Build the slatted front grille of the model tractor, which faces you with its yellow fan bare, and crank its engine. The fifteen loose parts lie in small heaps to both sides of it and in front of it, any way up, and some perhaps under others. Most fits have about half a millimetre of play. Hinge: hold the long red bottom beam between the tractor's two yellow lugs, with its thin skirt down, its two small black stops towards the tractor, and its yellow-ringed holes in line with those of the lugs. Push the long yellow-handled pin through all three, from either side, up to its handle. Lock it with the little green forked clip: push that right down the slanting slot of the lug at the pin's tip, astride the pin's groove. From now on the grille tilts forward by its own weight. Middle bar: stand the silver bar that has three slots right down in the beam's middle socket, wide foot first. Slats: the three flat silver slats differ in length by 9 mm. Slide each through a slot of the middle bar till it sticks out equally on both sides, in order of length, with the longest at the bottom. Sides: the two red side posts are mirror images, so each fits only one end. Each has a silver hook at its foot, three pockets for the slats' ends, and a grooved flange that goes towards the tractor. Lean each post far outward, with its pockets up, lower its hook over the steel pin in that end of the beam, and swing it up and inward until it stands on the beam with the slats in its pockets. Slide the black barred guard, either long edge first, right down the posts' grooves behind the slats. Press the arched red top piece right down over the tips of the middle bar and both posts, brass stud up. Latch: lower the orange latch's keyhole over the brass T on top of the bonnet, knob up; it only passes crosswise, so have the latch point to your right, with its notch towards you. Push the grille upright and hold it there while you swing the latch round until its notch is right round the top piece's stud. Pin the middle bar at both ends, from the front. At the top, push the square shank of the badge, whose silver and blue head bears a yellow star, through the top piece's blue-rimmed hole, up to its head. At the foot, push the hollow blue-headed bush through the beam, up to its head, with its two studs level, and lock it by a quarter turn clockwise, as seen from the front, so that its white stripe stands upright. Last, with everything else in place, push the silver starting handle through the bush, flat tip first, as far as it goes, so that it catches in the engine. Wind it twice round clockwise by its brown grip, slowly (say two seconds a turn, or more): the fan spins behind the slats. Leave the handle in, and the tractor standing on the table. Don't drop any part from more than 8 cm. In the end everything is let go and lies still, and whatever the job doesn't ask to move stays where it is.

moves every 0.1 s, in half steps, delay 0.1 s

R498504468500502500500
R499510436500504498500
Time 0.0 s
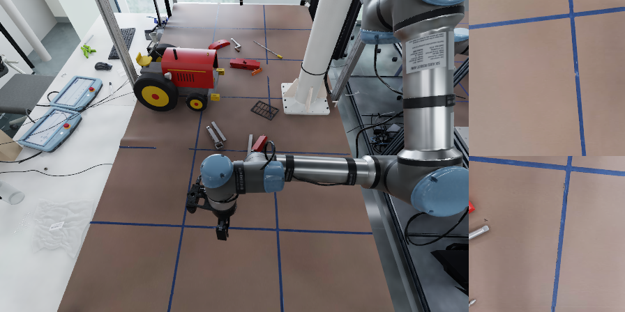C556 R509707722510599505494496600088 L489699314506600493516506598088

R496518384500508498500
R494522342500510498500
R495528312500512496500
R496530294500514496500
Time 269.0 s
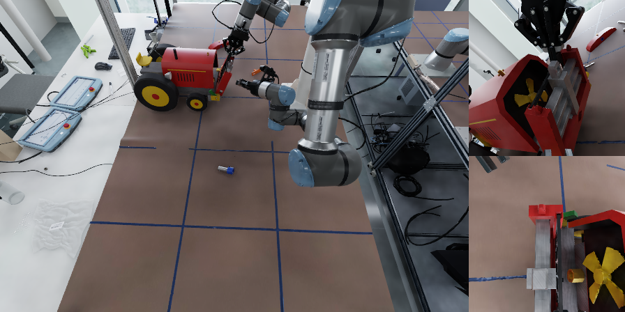C556 R487697537459588478409460509004 L500700493436534569568567530016

R498508502
R500508502
R500500500
hold
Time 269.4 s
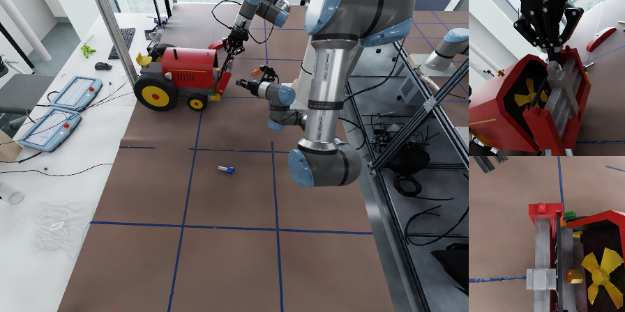C556 R486697537459588477409460509004 L500700493436534569568567530016

hold
hold
hold
hold
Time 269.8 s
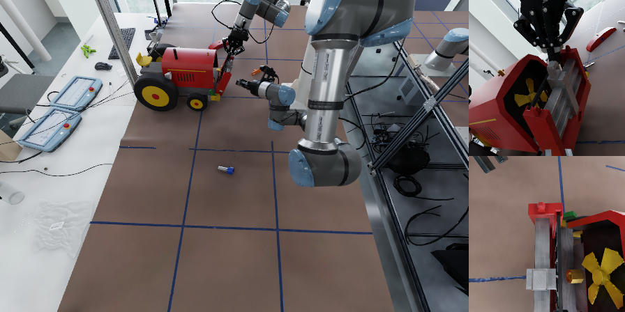C556 R486697537459588477409460509004 L500700493436534569568567530016

hold
R500500500500500500514
R500500500500500500511
R500500500500500500511
R500500500500500500511
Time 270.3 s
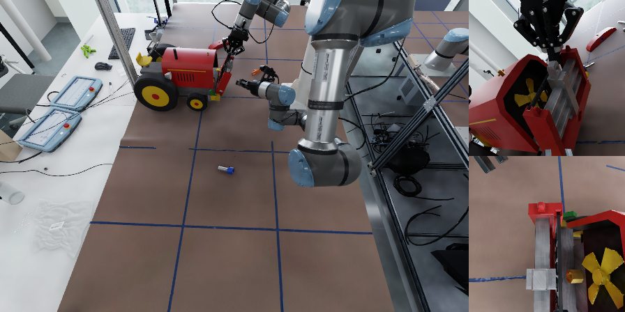C556 R486697537459588477409460509010 L500700493436534569568567530016

hold
hold
hold
hold
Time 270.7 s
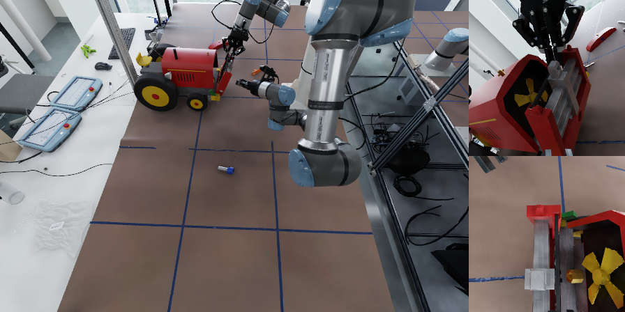C556 R486697537459588477409460509015 L500700493436534569568567530016

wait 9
R512472507
R527442515
R535430560510508494500
R539426602521514487500
R521462647533526478500
R505498682543534470500
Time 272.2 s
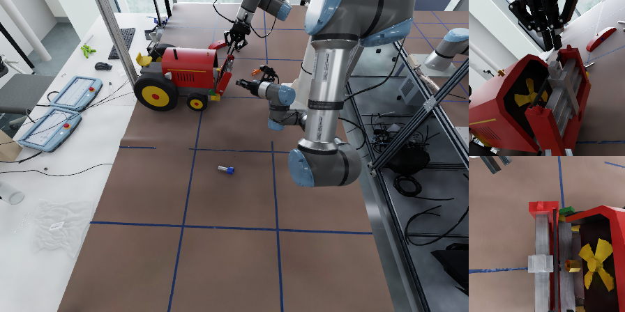C556 R490689545461591484408462510015 L500700493436534569568567530016

R484532699544540466500
R468554708544542464500
R456568710540546464500
R448578711538546462500
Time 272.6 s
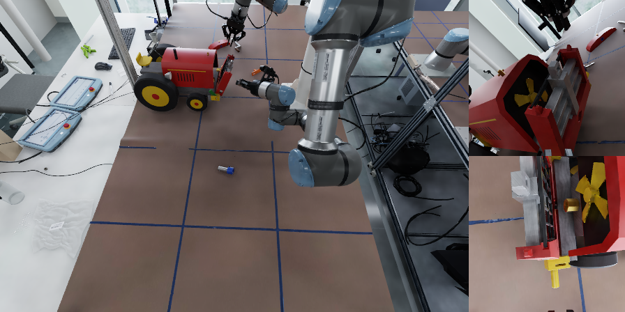C556 R488693568474596506406473519015 L500700493436534569568567530016

R442584709534548464500
R440586707530548464500
R438588707526550467500
R438590705524550467500
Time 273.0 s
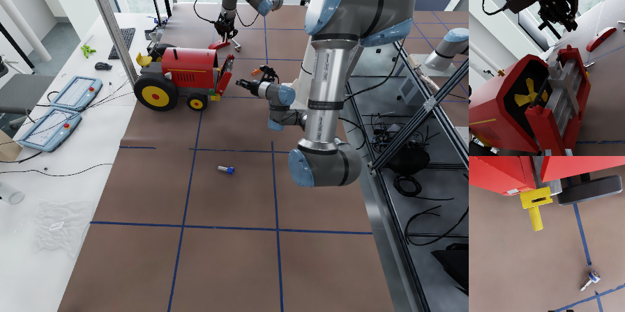C556 R480703593491597524408483535015 L500700493436534569568567530016

R440590705521550469500
R442590705519552469500
R446590707517552469500
R448590709515554471500
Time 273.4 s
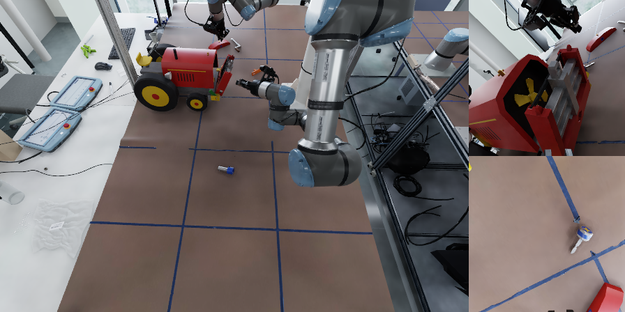C556 R473714617509594532415491552015 L500700493436534569568567530016

R454588710513554471500
R458586710511556473500
R468592706509554474500
R478596703509552476500
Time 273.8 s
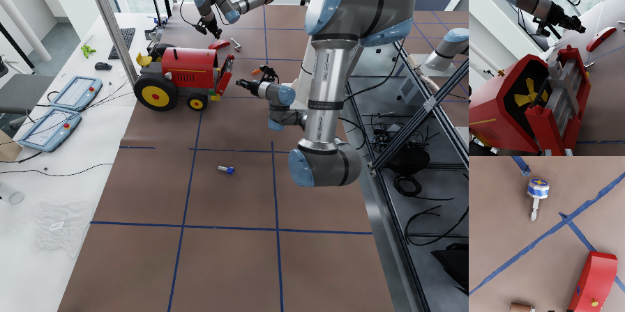C556 R467725642528590533428497570015 L500700493436534569568567530016

R496596660505540482500
R514596619503526488500
R518572575502516494500
R516548543502508498500
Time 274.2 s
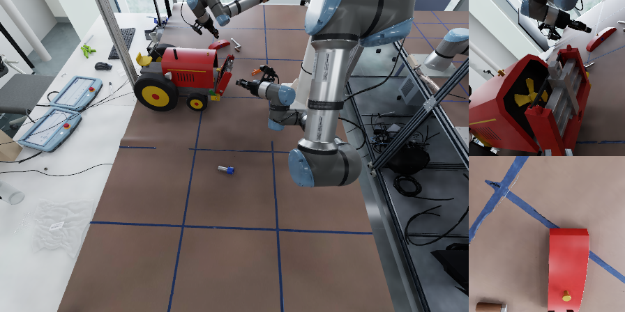C556 R467736661539587530440500580015 L500700493436534569568567530016

R509528522
R506514510
R504508504
R504506500
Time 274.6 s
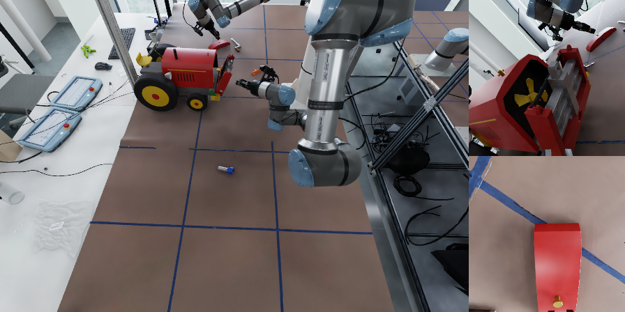C556 R468739663540587529441499581015 L500700493436534569568567530016

R502504500
hold
hold
hold
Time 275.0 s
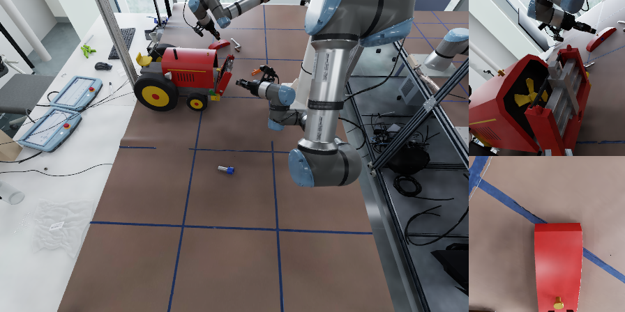C556 R468740663540587529441499581015 L500700493436534569568567530016

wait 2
R496504496500500500540
R494510494500500498540
R490516492500500498540
R490520491498500498540
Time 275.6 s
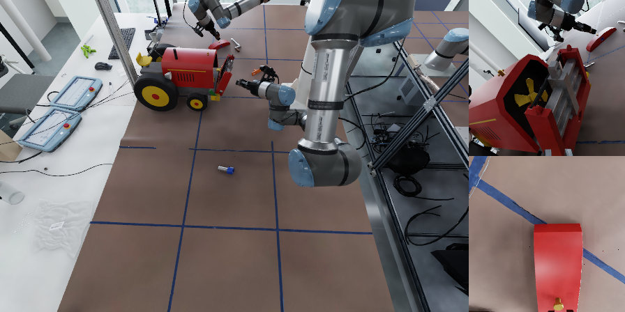C556 R468741663540587530442499581026 L500700493436534569568567530016

R490524491498500500535
R492526490498500500520
R496526494500500500506
R500528496500500500506
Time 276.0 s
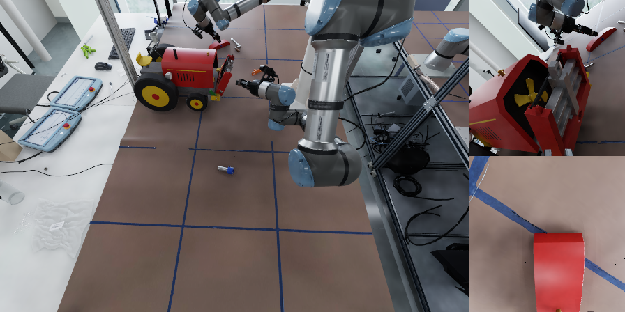C556 R467743662541587529441500581058 L500700493436534569568567530016

R504528500
R506526504
R508526506
R510526508
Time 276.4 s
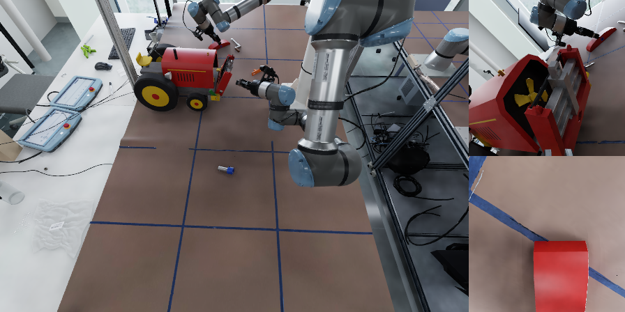C556 R467747662540587529441500581061 L500700493436534569568567530016

R512526509
R512526509
R512524507
R510520506
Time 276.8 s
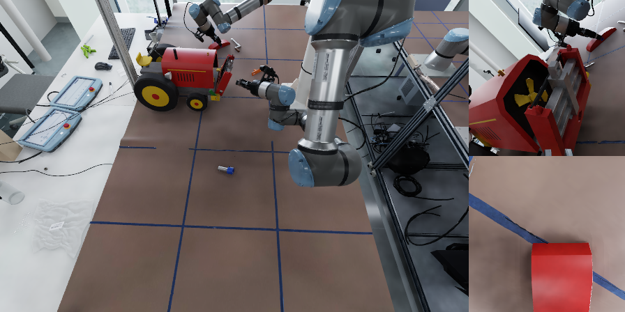C556 R468750663540587529441500581061 L500700493436534569568567530016

R508514504
R504510504
R502506502
hold
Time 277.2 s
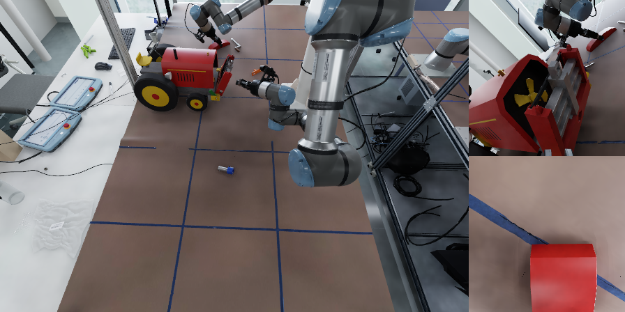C556 R469751664540587529441500581061 L500700493436534569568567530016

hold
hold
hold
R502500500500500500460
R502500500500500500460
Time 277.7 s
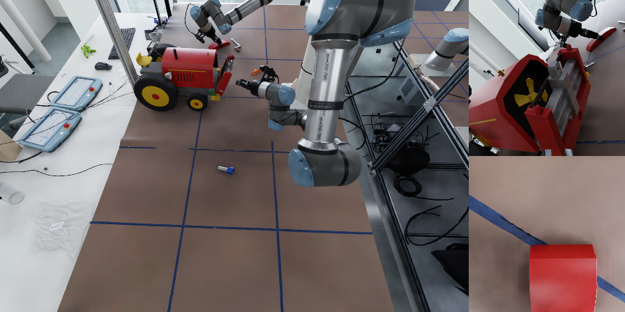C556 R469751664540587529441500581061 L500700493436534569568567530016

R502500500500500500460
hold
R500498498500500500460
R500498500500500500460
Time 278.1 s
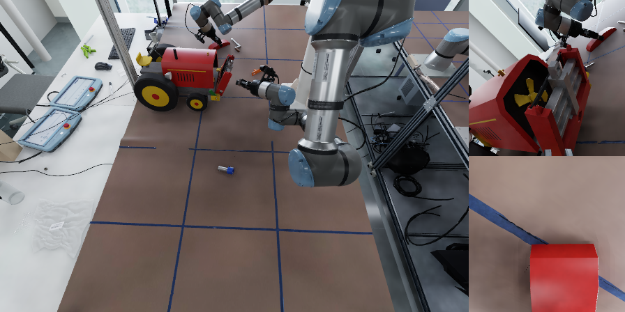C556 R469752664541587529441500581049 L500700493436534569568567530016

R498498500500500500460
R498498500500500500460
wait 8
R500468500 L498498498506504496500
R500436500 L494498494510508492500
R517396477 L490496491515512485500
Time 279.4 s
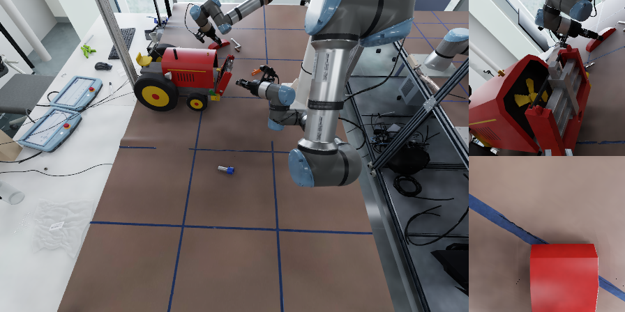C556 R469750664541587529441500581049 L500699494437534570569566530016

R532366458 L485496487521516481500
R558362421502496500490 L481496485525520477500
R577366392504494500490 L481494485527522475500
R588372370508484502490 L479494483527522475500
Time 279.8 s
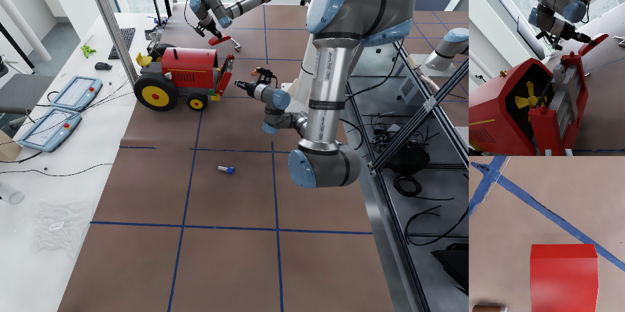C556 R472734658540587530441500581049 L499699492445532577576557531016

R597378355514474503490 L479492483527524475500
R595378347518464507490 L479492483525526475500
R590378341522454509490 L477492483525526473500
R582378336523446513490 L477492483523528473500
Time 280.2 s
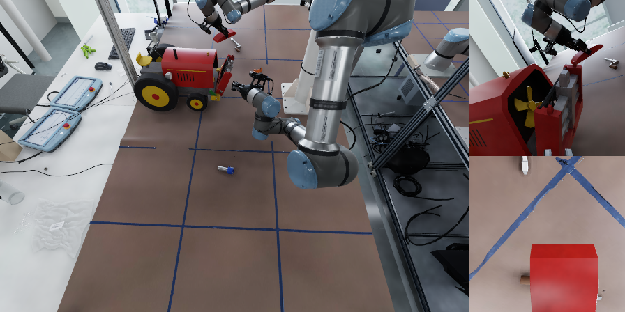C556 R483719640535585539432494573049 L496698490457528586585545528016

R578380334523440517490 L477492483521528473500
R572382328521436521490 L477494481517530475500
R565384325519434523490 L477494481515530475500
R559390319515436527490 L477494481513532475500
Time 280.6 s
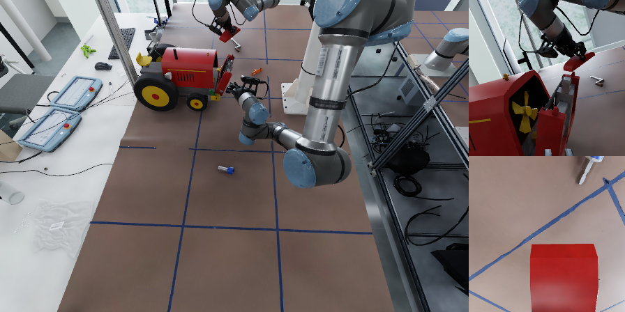C556 R492705620517582554417482553049 L493697488470525592592533521016

R553394313511436527490 L477492479511532475500
R547402307505442528490 L477492479507532478500
R540408302503446526490 L477492479505534478500
R534416296499454524490 L477492479501534478500
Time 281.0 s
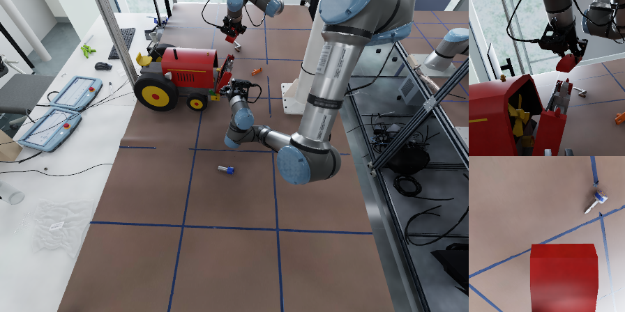C556 R498692597493580559409471529049 L490696486485523596597523509016

R528424292497460522490 L475494479499534480500
R522436289495466518490 L475494477495534480500
R515446285495472516490 L475494477493534480500
R507460281497480512490 L473494477489534483500
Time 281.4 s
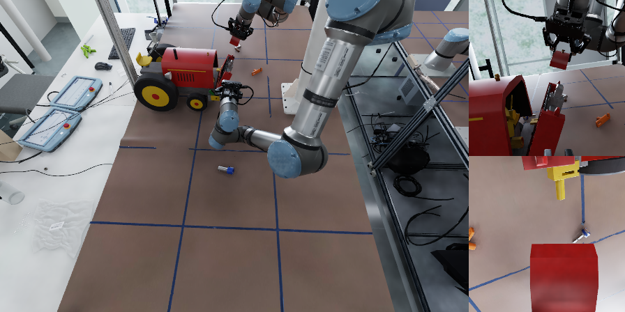C556 R500684573477580556408463515049 L488696483501524597599514495016

R499470280496484508490 L473492477487534483500
R493480278498490506490 L473492477483534485500
R487490276498494502490 L473492475479534485500
R487494306 L475494479481530487500
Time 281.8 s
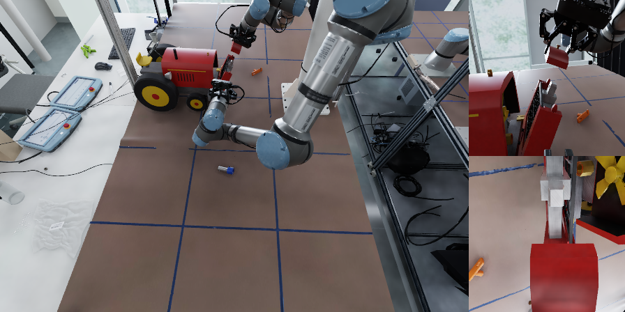C556 R500680546471579553409460510049 L485695481517528594598507481016

R488498334 L479494481483526489500
R486512387 L485496487488518493500
R486526429 L490498491492510496500
R486534461 L494498494496506498500
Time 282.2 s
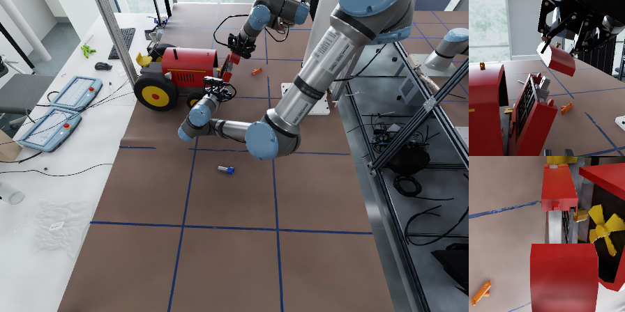C556 R498681528470579553409460510049 L482694479527534590596501471016

R485538481 L496500498
R490534491
R490530496
R494522500
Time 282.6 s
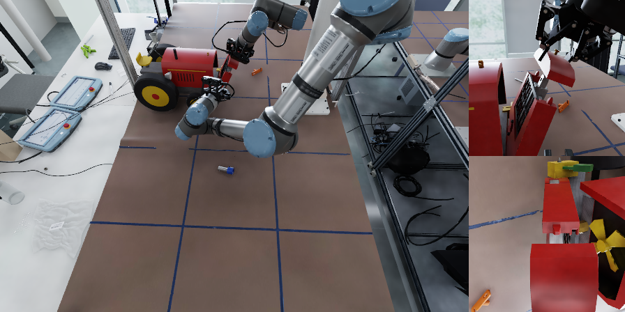C556 R496685526470580553409460509049 L482694479529534589595500469016

R496516502
R498510502
R500506500
R500504500
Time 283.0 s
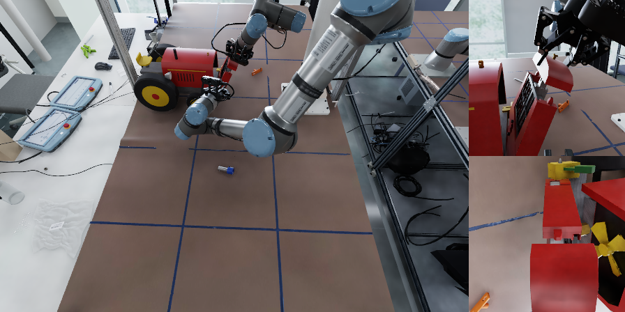C556 R495686526470580553409460509049 L482694479529534589595500469016

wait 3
R502502502
R502500504500500498490
R500506504
R496510504
R494514502
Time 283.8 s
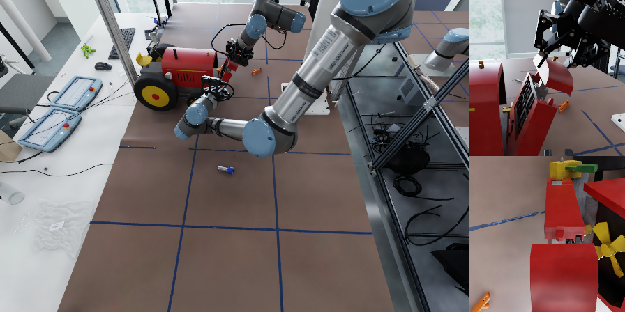C556 R496687526471580553409460509049 L482694479529534590595500469016

R492516502
R490518500
R490518500
R492516500
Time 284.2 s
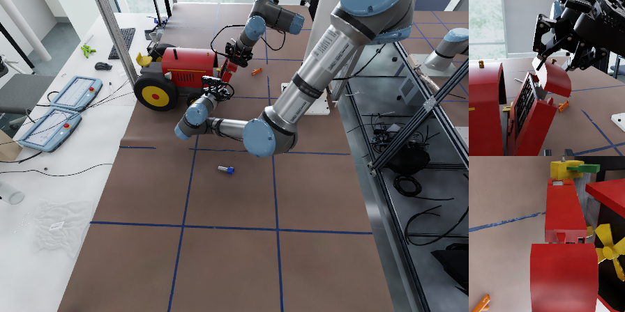C556 R495689526471580553409461509049 L482694479529534590595500469016

R492514500
R494514500
R494512500
R494512500
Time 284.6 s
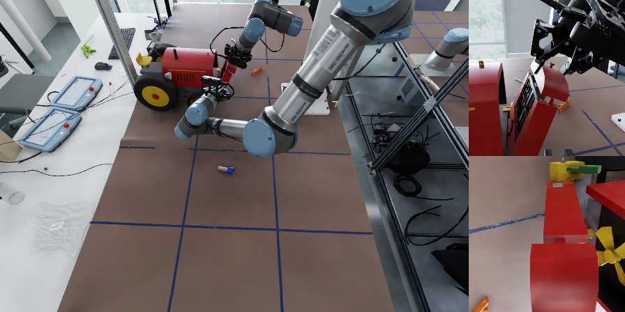C556 R494691527471580553409461509049 L482694479529534590595500469016

R494510500
R494510500
R496508500
R496506500
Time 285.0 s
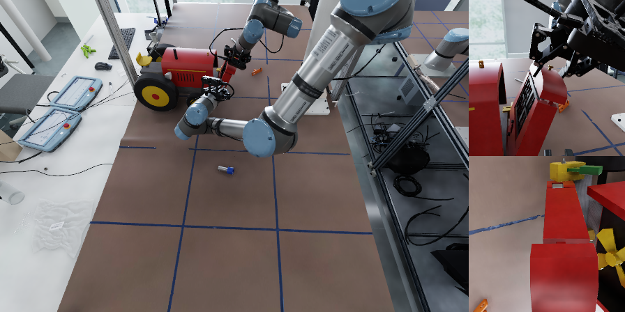C556 R493692527471580553409461509049 L482694479529534590595500469016

R496506500
R496506500
R496506500
R496506500
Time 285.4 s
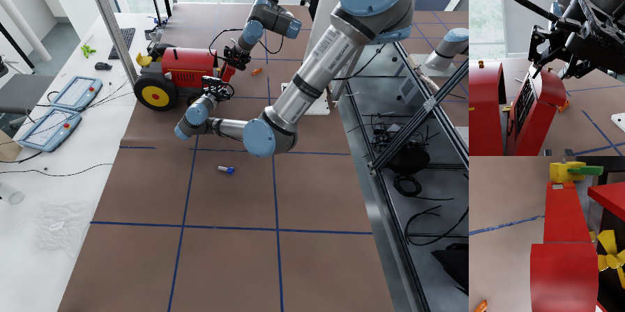C556 R493693527471580553409461509049 L482694479529534589595500469016

R496506500
R496506500
R496508500
R496508500
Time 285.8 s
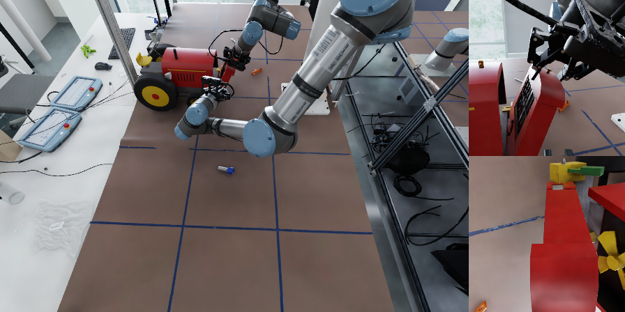C556 R492694527471580553409461509049 L482694479529534589595500469016

R498506500
R498506500
R500500500
hold
R500498500
R502496500
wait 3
R502498500500500500514
R502498500500500500511
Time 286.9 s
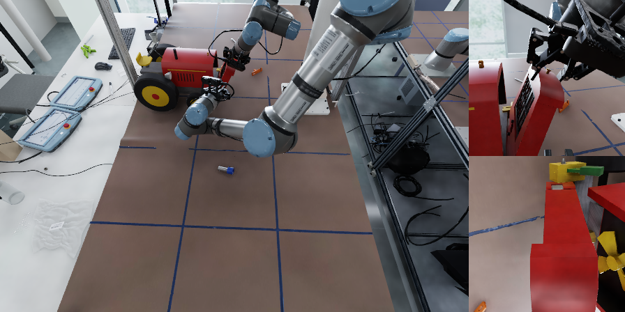C556 R492694527471580553409461509049 L482694479529534589595500469016

R502498500500500500511
R500498500500500500511
R500498500500500500510
hold
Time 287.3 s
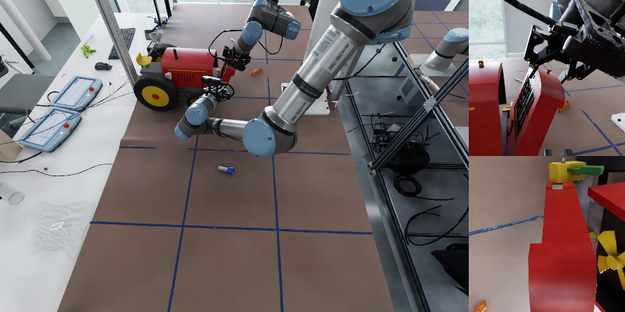C556 R492694527471580553409461509060 L482694479529534589595500469016

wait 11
R509474482
R518450465
R546418464494506500500
R571398469488512499500
